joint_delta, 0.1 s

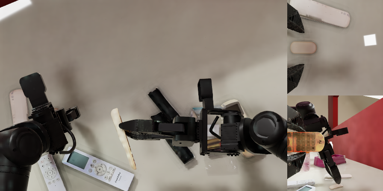R joints 1 -33 29 -87 -99 37 31, 353 -13 192, 42 91 0, 0 0 -100, 44. L joints -28 19 -35 -75 73 53 49, 484 133 27, 36 0 -93, 0 -100 0, 67. Camera 154 16 1181, 25 -10 -96, -38 -92 0

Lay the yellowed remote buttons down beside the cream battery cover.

R500500500500500500500456 L534538556394577535533501
